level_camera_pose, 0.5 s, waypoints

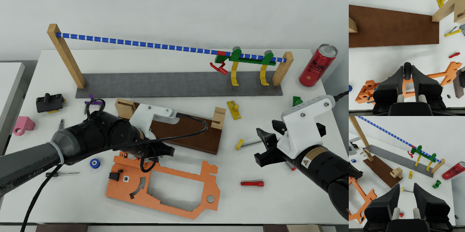R 197 501 251, -25 60 76, 91 -12 40, 31. L -55 623 255, 32 93 18, 91 -25 -33, 18. Camera 705, -1 87 50, 100 1 0
R549625313475560576591488540031 L486656314532593518591475467018

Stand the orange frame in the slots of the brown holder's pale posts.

R549625313475560576591488540030 L488648320543580542586479453000
